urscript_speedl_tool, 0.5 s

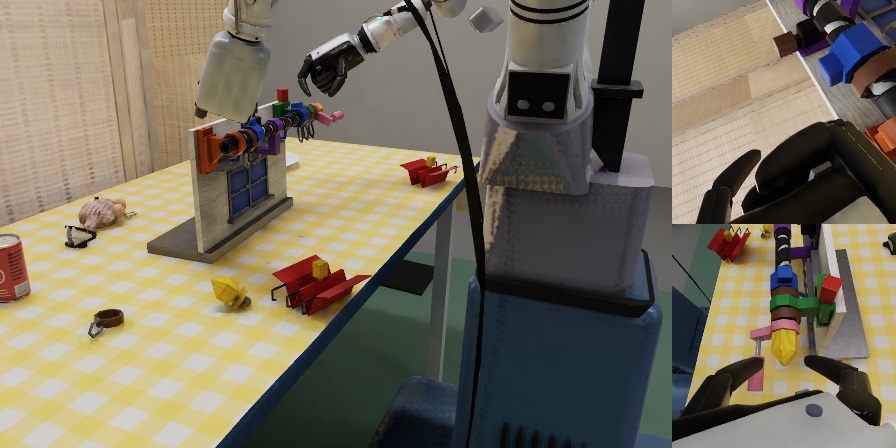R -31 169 1171, -21 70 -69, -92 9 37, 36, tips -7 71 134, -6 129 141, -14 89 85, -32 88 81, -51 93 79. L -185 118 889, -47 14 87, -27 92 -29, 42, tips 14 66 134, 15 129 142, 20 86 84, 37 87 77, 55 94 72. Camera 391, 0 35 93, 100 0 0

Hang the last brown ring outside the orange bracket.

speedl(in_tool([0.000, 0.000, 0.000, 0.00, 0.00, 0.00]), a=5) # right
rq_move(151) # right
set_thumb([0.000, 0.000, 0.000]) # right
set_index([0.000, 0.000, 0.000]) # right
set_middle([0.000, 0.000, 0.000]) # right
set_ring([0.000, 0.000, 0.000]) # right
set_little([0.000, 0.000, 0.000]) # right
speedl(in_tool([-0.071, 0.096, -0.033, 0.09, 0.47, 0.51]), a=5) # left
rq_move(142) # left
set_thumb([0.000, 0.000, 0.000]) # left
set_index([0.000, 0.000, 0.000]) # left
set_middle([0.000, 0.000, 0.000]) # left
set_ring([0.000, 0.000, 0.000]) # left
set_little([0.000, 0.000, 0.000]) # left
